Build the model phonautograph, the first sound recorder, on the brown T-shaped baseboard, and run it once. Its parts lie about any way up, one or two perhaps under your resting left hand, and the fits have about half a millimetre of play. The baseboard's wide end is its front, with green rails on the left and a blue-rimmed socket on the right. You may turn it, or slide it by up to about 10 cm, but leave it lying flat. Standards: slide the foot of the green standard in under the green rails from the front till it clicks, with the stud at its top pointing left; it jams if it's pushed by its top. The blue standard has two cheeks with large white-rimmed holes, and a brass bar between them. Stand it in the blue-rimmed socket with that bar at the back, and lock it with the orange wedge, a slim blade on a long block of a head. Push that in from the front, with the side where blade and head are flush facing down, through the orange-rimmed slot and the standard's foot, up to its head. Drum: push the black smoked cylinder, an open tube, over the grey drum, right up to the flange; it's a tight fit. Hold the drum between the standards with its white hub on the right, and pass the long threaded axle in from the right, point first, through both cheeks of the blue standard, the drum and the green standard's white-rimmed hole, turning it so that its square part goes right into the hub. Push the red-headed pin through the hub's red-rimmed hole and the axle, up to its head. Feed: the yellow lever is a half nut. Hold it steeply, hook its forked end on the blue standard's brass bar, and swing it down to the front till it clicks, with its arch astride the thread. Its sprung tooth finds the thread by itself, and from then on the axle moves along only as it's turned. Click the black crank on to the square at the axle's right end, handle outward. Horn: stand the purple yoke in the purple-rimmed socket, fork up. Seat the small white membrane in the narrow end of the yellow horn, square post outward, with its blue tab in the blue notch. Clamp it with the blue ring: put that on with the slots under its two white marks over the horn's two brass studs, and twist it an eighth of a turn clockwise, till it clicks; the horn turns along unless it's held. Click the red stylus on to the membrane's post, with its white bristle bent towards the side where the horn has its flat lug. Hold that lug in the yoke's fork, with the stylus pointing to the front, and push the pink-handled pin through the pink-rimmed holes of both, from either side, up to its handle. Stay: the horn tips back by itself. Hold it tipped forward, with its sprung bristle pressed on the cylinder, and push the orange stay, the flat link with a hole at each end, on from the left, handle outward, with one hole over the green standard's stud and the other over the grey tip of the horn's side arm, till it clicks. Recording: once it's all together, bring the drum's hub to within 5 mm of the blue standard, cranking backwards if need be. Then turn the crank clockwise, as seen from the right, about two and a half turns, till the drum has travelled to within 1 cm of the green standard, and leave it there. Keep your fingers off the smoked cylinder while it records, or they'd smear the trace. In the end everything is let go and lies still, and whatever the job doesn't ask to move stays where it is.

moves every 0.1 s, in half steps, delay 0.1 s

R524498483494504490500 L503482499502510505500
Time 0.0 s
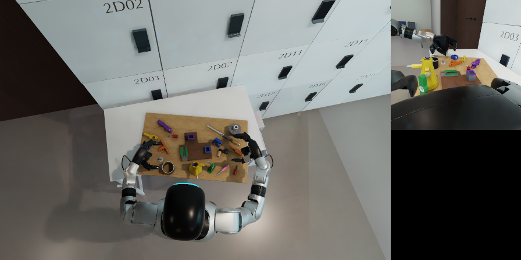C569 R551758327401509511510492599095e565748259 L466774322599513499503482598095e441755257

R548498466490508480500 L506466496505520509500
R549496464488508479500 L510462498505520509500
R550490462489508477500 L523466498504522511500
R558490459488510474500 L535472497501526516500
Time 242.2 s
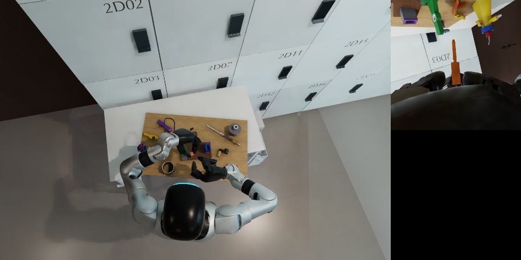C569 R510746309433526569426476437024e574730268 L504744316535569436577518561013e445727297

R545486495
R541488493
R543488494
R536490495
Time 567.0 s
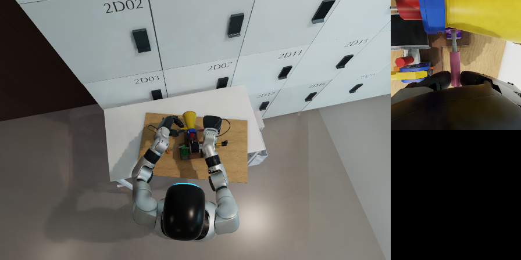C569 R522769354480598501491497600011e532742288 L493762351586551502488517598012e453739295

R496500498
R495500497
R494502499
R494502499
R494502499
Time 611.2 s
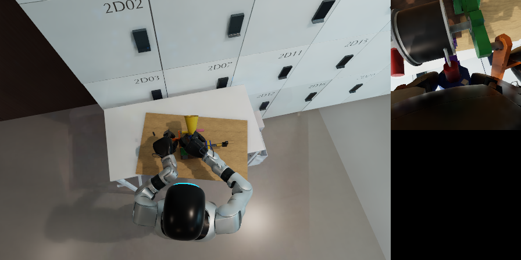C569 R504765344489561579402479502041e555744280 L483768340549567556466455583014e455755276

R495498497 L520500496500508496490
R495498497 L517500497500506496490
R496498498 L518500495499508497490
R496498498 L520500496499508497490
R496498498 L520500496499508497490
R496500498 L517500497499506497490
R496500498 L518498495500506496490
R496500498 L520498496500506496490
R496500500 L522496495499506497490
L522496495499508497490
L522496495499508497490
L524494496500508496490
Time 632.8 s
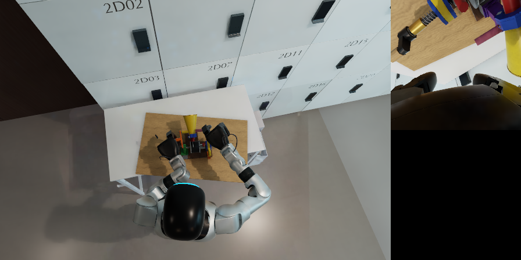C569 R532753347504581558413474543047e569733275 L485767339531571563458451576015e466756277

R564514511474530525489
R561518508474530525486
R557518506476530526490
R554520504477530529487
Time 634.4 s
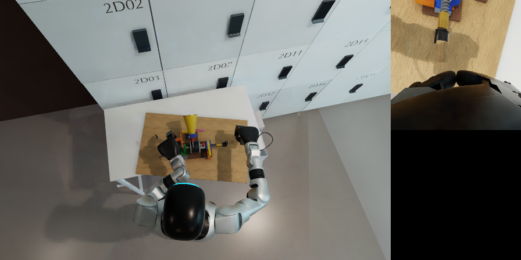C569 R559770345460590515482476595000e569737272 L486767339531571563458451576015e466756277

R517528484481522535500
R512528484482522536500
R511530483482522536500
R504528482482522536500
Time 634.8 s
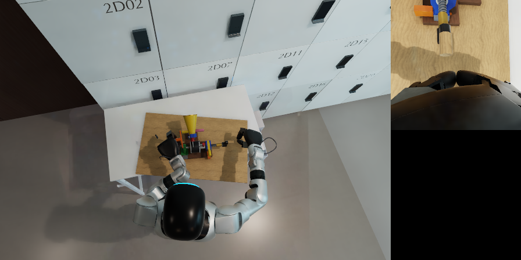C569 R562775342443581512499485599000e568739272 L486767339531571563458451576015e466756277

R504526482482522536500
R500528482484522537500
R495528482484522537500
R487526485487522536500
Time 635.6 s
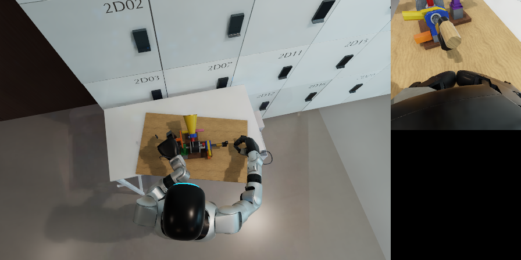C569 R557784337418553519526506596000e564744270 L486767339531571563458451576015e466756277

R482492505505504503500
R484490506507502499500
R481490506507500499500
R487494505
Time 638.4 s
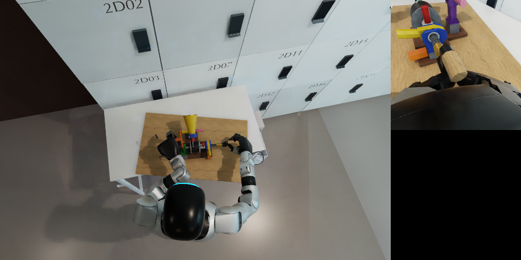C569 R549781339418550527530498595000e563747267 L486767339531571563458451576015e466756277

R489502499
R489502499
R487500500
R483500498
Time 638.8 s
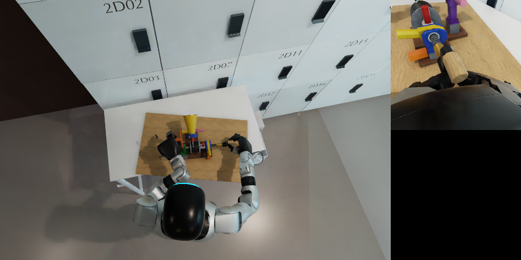C569 R549781339418551527530498595000e563748267 L486767339531571563458451576015e466756277

R481502497498496504500
R480502499500496504500
R479502498499494506500
R479502498499494506500
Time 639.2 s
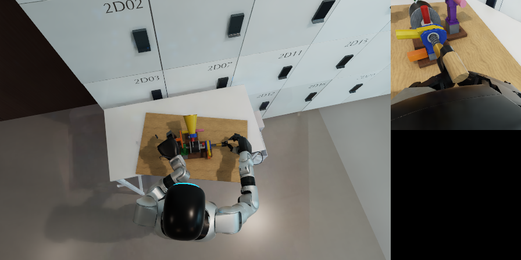C569 R548781339418551528531497595000e562748267 L486767339531571563458451576015e466756277

R483502498498496504500
R485502499
R485502499
R486502497498496504500
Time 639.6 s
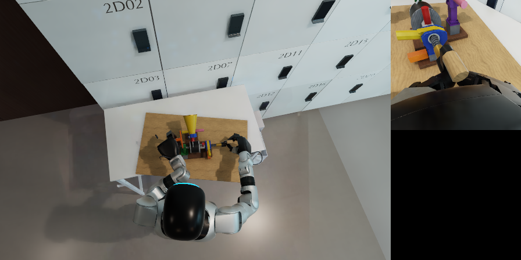C569 R548781339418551528530497595000e562748267 L486767339531571563458451576015e466756277

R486502497498496504500
R486502497498496504500
R486502497498496504500
R485500499500496504500
R483500498500494504500
R482498500500494504500
R480498499500494504500
R480498499500494504500
R482498500500494504500
R482498500500494504500
R482498500500494504500
R482498500500494504500
R482498500500494504500
R482498500500496504500
R482498500500496504500
R482498500500494504500
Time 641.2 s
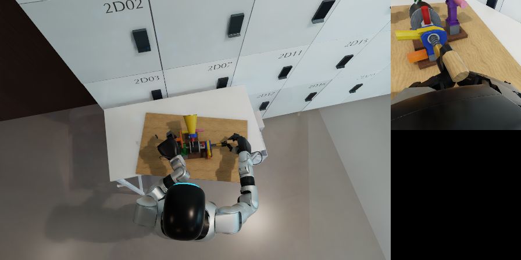C569 R548781339418551528531497595000e562748267 L486767339531571563458451576015e466756277

R482498500500494504500
R489498499
R497498501501496503500
R493500501
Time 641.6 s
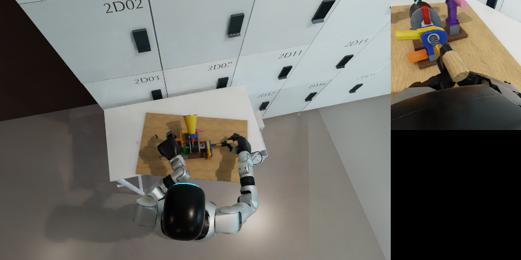C569 R548781339418550527530497595000e562748267 L486767339531571563458451576015e466756277

R499500502500498500500
R504500502
R506500501
R511500501501502498500
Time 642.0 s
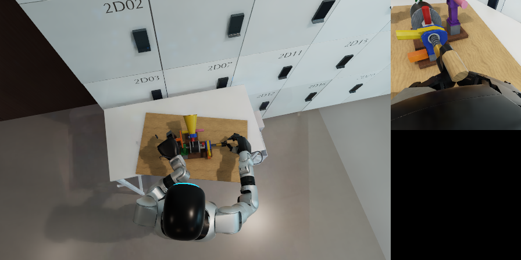C569 R548781339418550527529497596000e562748268 L486767339531571563458451576015e466756277

R517498502
R517498502
R515500501
R513498502
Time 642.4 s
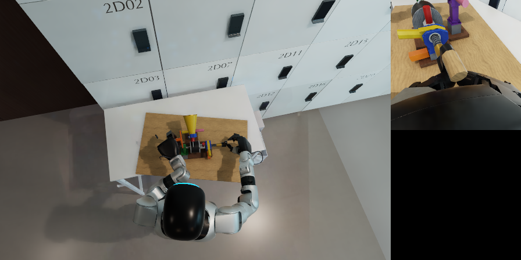C569 R548781339417550526528498596000e562748268 L486767339531571563458451576015e466756277

R513496504
R513496504
R512496503
R510496503
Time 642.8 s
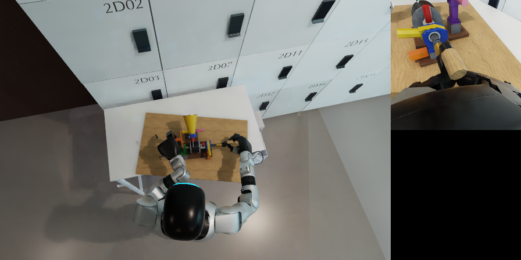C569 R549781339418550526529498596000e562747268 L486767339531571563458451576015e466756277

R505496503
R504498502
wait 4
L500502500
L499502497
hold
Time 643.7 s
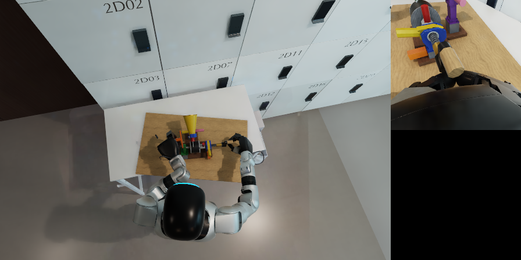C569 R550781339418551527530497595000e563747268 L486767339531571563458451576015e466756277

hold
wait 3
L500502496
hold
hold
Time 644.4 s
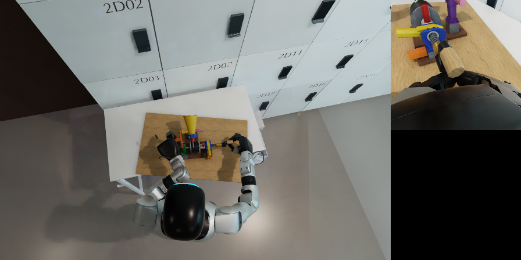C569 R550781339418551527530497595000e563747268 L485767339531571564458450576015e466756277

hold
hold
R519502503
R538502503
R539496506500492496514
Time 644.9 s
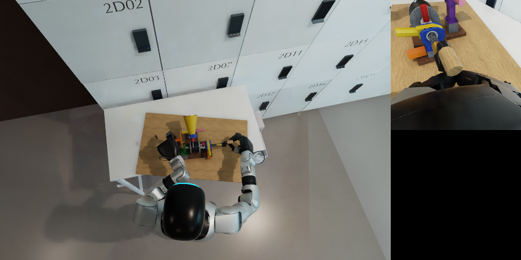C569 R551781340418551527530497595000e563747268 L485767339531571564458450576015e466756277

R530488506499486493505
R517482506500476487520
R508484502497470483520
R505488498494466479529
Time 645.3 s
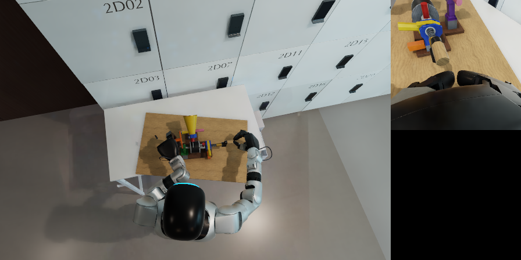C569 R557777342419555521521494598005e564743272 L485767339531571564458450576015e466756277

R506490496493466479524
R504504491494468477518
R503516486492468476512
R496524485493478483509
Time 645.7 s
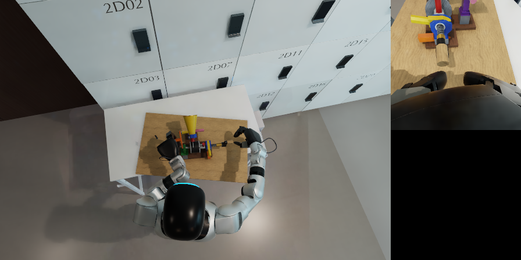C569 R558775343425566504500494600023e565738277 L485767339531571564458450576015e466756277

R495524488495488493507
R488522492496494498506
R487522494498496499506
R488518497498496499506
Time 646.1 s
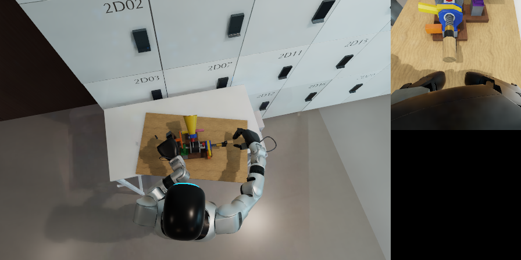C569 R557778341429570497493496600025e564738278 L485767339531571564458450576015e466756277

R488518497498496499506
R491514496497498501505
R494508499499498502505
R494504499499500502505
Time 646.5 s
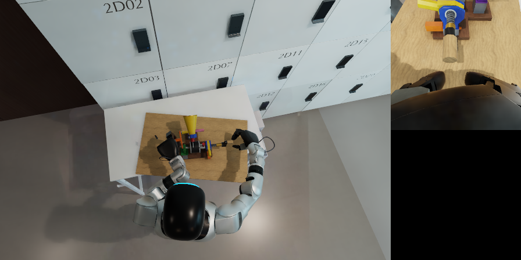C569 R556780341430571496491497600026e563738279 L485767339531571564458450576015e466756277

R496504498497500501505
R496504498497500501505
R499504497497500501505
R499504497499500502505
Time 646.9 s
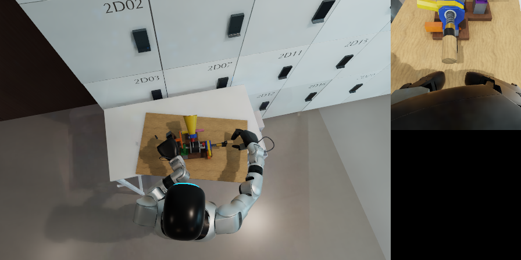C569 R556780341430571496491497600026e563738279 L485767339531571564458450576015e466756277

R496500500500498500505
R496500500500498500505
R498502499500500500505
R498500499500500500505
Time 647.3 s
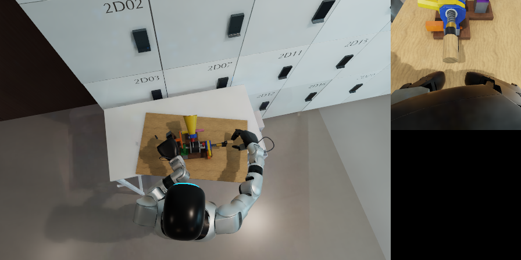C569 R556781341430571495491497600026e563738279 L485767339531571564458450576015e466756277

R498500499500500500505
R500500500500500500505
R503500499500502500505
R503500499499500502505
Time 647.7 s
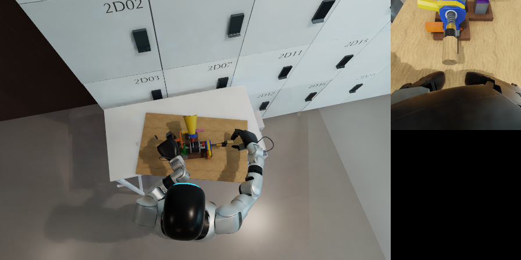C569 R555781341430571495490497600026e563738279 L485767339531571564458450576015e466756277

R502500501500500500505
R504500502500502500505
R497498501502500501505
R499498502502500501505
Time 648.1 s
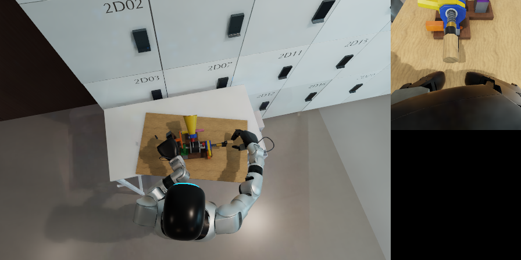C569 R556781340430571495491498600026e563738279 L485767339531571564458450576015e466756277

R502498501500500500505
R502500501500502500505
R499498502500500500505
R499498502502500501505
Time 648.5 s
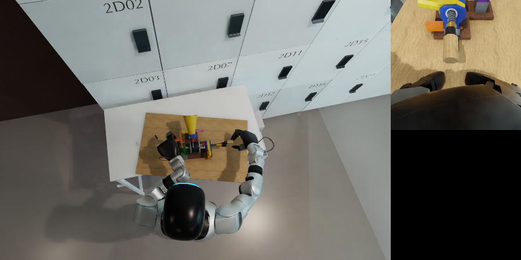C569 R556781340430571495491498600026e563738279 L485767339531571564458450576015e466756277

R502500501500500500505
R500498500500500500505
R500500500500500500505
R498500499500500500505
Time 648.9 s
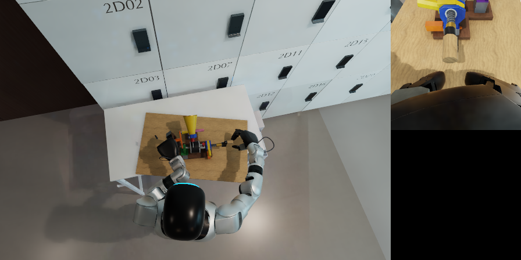C569 R556780341430571495491497600026e563738279 L485767339531571564458450576015e466756277

R501502498500500500505
R500500500500500500505
R500500500500500500505
R500500500500500500505
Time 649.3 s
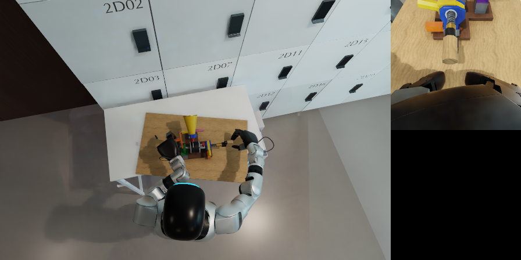C569 R556780341430571495491497600026e563738279 L485767339531571564458450576015e466756277

R493508496491500500505
R485516495483500498505
R481520493479500498505
R481520493479498497505
R486518493482498496505
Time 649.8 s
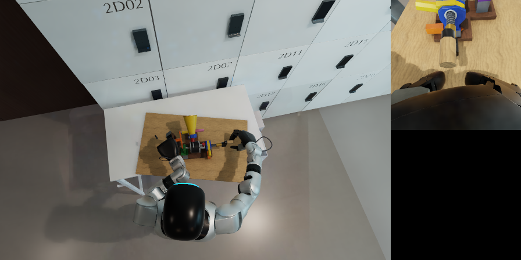C569 R553782340429570490491505599026e562738280 L485767339531571564458450576015e466756277

R492514494487498496505
R492512494488498497505
R492514494487498496505
R487516494484498497505
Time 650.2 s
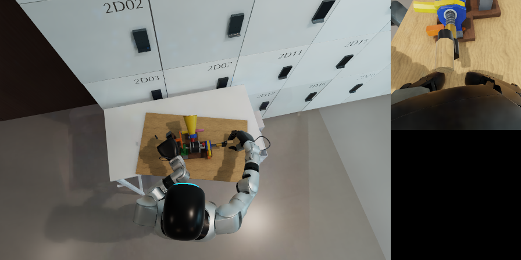C569 R552784339429569485491512599026e560738282 L485767339531571564458450576015e466756277

R489514495487498496505
R494512495491498496505
R498508495495498496505
R497504496497498496505
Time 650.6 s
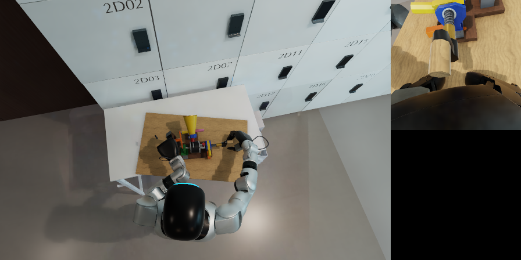C569 R550786339430569482492518598026e558738283 L485767339531571564458450576015e466756277

R496502498497496496505
R501504498497498496505
R504504497497498496505
R497504496499498497505
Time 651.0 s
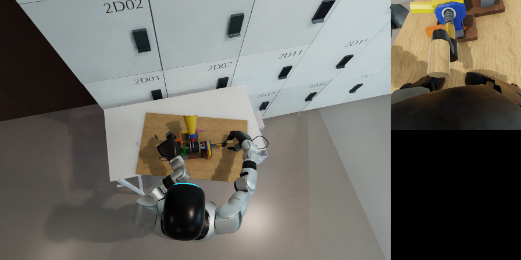C569 R550786339430569481492519598026e558738284 L485767339531571564458450576015e466756277

R496500498500498500505
R497500501500498500505
R502500501500500500505
R503502499500500500505
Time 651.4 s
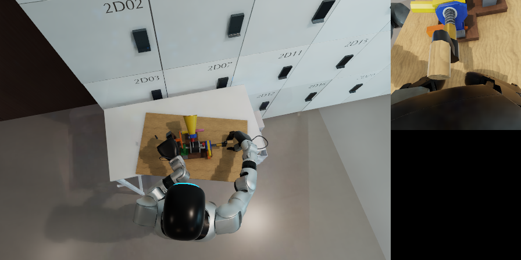C569 R550786339431569480491519598026e558738284 L485767339531571564458450576015e466756276

R500500500500500500505
R500500500500500500505
R500500500500500500505
R500500500500500500473
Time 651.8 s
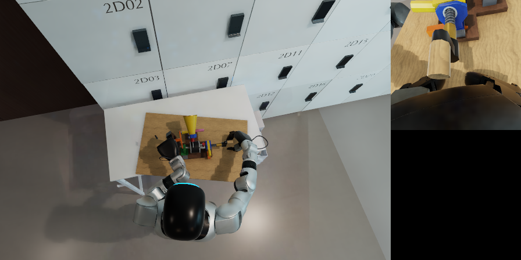C569 R550786339431569480491519598026e558738284 L485767339531571564458450576015e466756276

R500500500500500500473
R500500500500500500481
hold
hold
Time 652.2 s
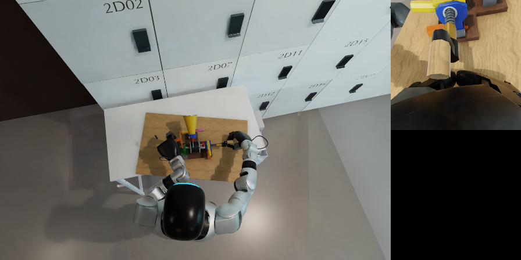C569 R550786339431569480491519598000e558738284 L485767339531571564458450576015e466756276

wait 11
R500500500500500500530
R500500500500500500530
R500500500500500500526
R500500500500500500518
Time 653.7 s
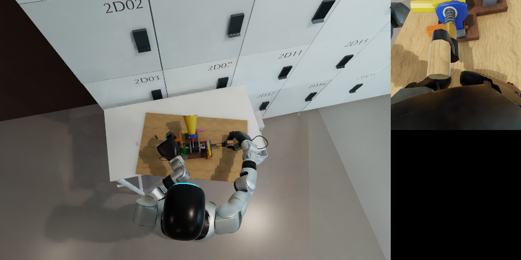C569 R550786339431569480491519598014e558738284 L485767339531571564458450576015e466756276

R500500500500500500512
R500500500500500500509
R500500500500500500507
R500500500500500500507
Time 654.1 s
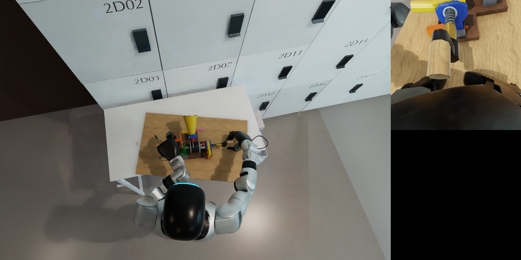C569 R550786339431569480491519598022e558737284 L485767339531571564458450576015e466756276

R500500500500500500506
R500500500500500500506
R500500500500500500505
R500500500500500500505
R500500500500500500505
R500500500500500500505
R500500500500500500505
R500500500500500500505
R515484505500500500505
R531470510500500500505
R546468507501504498505
R553480497504510497505
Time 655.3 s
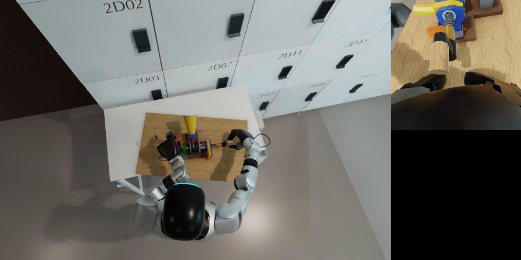C569 R553782340431570481491518598024e558735285 L485767339531571564458450576015e466756276

R546472496518510500506
R538456503533510505506
R522430511547504509507
R509416509551500509507
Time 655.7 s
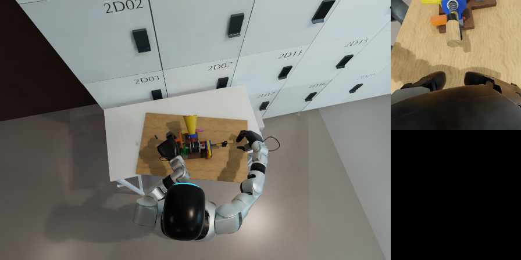C569 R562779338431572491496509600024e565736279 L485767339531571564458450576015e466756276

R488410501552492508506
R477414493549490504506
R468438498538492505505
R474464503524496505505
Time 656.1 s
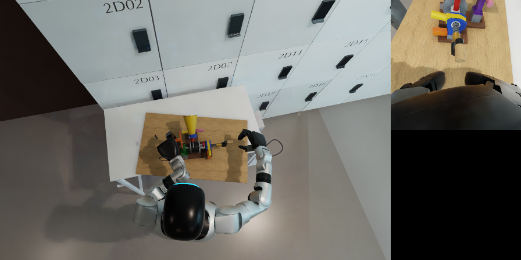C569 R561768337430571506492483598025e571737269 L485767339531571564458450576015e466756276

R483486507513500504505
R487496505509502504505
R488500501507500504505
R488502501505500503505
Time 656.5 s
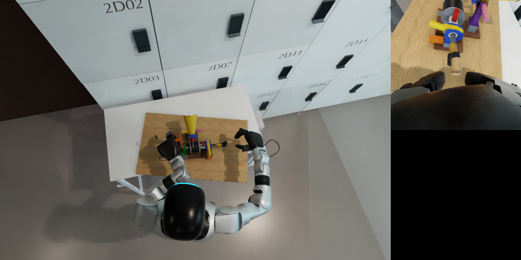C569 R557766337428569511490475596025e571738267 L485767339531571564458450576015e466756276

R491500500505500503505
R496500500504500502505
R500500500502502501505
R502498501502502501505
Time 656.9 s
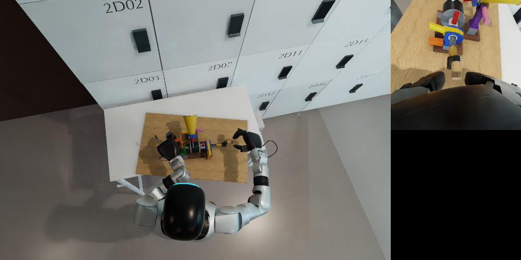C569 R555766337428568511490473596025e571739266 L485767339531571564458450576015e466756276

R504498502502502501505
R504498502502502501505
R504498502502502501505
R504496502502502501505
R504496502502502501505
